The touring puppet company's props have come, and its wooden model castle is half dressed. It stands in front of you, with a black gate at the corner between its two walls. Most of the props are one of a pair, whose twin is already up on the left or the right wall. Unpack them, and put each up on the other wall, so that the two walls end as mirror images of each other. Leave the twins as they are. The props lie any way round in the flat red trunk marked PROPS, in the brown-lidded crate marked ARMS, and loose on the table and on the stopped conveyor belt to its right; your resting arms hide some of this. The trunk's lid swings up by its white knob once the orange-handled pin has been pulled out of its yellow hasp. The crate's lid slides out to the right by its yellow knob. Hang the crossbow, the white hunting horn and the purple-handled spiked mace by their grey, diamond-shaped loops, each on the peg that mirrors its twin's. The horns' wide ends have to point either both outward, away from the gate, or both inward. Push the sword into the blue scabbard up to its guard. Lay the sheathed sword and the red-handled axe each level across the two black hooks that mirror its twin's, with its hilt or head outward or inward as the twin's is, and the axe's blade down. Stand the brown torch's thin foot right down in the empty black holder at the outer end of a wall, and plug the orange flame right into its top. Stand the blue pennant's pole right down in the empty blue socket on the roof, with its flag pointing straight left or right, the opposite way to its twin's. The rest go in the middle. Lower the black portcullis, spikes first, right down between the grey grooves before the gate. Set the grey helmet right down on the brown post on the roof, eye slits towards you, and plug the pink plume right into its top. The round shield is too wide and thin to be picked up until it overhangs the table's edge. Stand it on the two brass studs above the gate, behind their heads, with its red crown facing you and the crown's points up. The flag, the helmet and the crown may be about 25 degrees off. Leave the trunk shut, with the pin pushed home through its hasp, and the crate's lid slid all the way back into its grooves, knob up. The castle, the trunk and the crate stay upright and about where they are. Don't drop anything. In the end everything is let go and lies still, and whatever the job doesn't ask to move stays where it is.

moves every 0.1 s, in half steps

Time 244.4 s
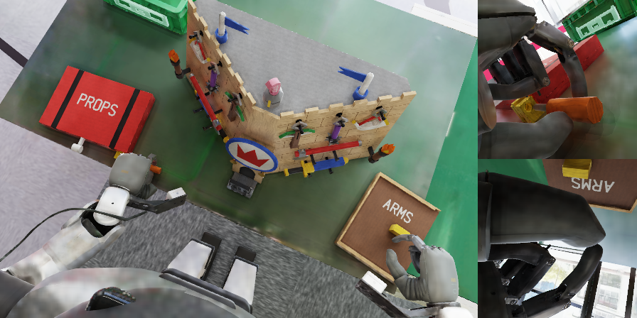C576 R580698253473589536531472591017e577677148 L440740306496595530469528409016e382689226

R528502476502498493500
R511498490
R504498499
R499496503
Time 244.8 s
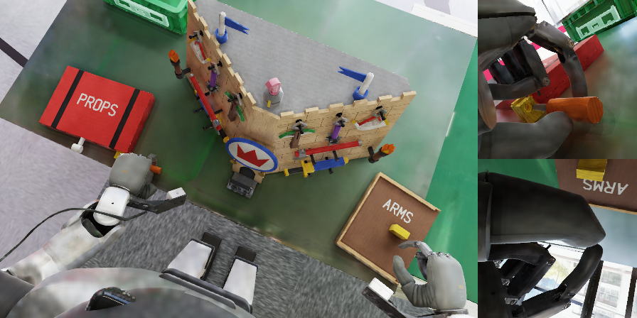C576 R583698251475590536530472591017e578675147 L440740306496595530470528409015e382689226

R499496503
R499494503
R499494503
R499496503
R498496501
R496496501
R499496503
R499494503
R497494503
R497494503
R497494503
R499496503
R499496503
R499496503
R499496503
R499496503
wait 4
L492498503
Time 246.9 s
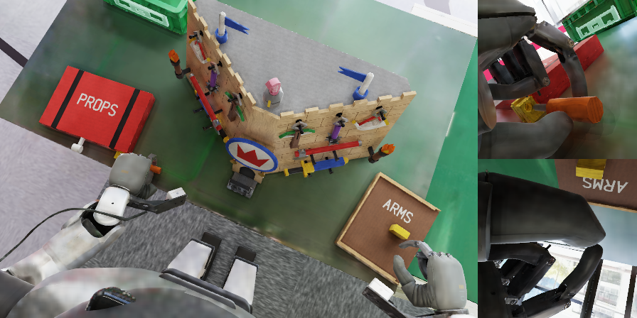C576 R583698251475590537530471591017e578675147 L440740305496595530470528409015e382689226

L484498503498500501490
L480498505
L481500506
L483500506
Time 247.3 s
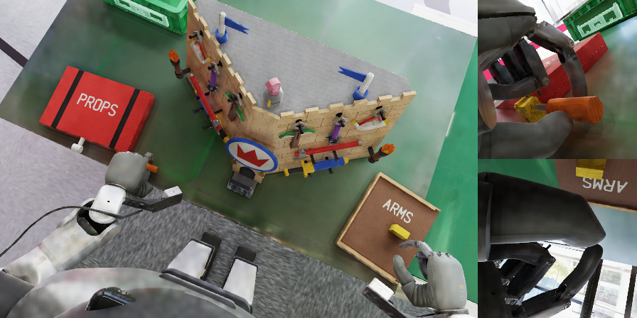C576 R583698251475590537530471591017e578675147 L438740306496596529469527409015e381689226

L481500506
L483500506
L485500505
L489500504
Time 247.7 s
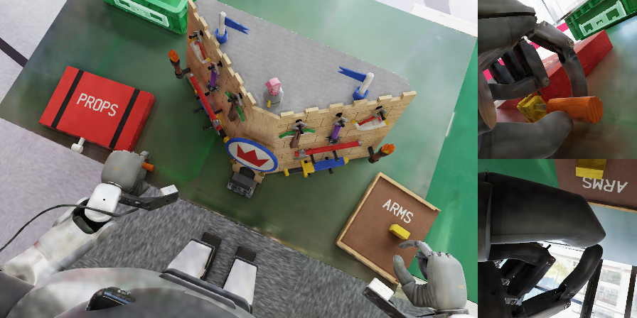C576 R583698251475590537530471591017e578675147 L435740307496596529469527409015e379688227

L492500503
L496500501
L496500501
L496500501
L496500501
L496500501
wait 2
